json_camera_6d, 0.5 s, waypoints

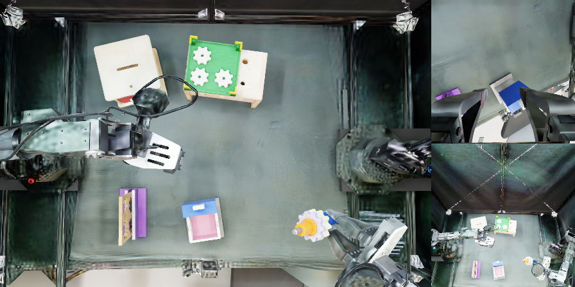R 218 145 563, -54 -50 67, -32 86 39, 17. L -100 35 627, 35 17 92, 90 21 -38, 45. Camera 884, 2 -6 -100
{"right": {"position": [0.218, 0.145, 0.563], "rotation": [0.778, 0.007, 0.628, -0.322, 0.863, 0.389], "gripper": 0.017}, "left": {"position": [-0.100, 0.035, 0.627], "rotation": [0.254, -0.964, 0.077, 0.901, 0.207, -0.381], "gripper": 0.045}}

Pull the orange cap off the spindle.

{"right": {"position": [0.192, 0.086, 0.563], "rotation": [0.517, 0.034, 0.855, -0.505, 0.819, 0.272], "gripper": 0.000}, "left": {"position": [-0.100, 0.012, 0.611], "rotation": [0.375, -0.892, -0.253, 0.801, 0.449, -0.396], "gripper": 0.046}}
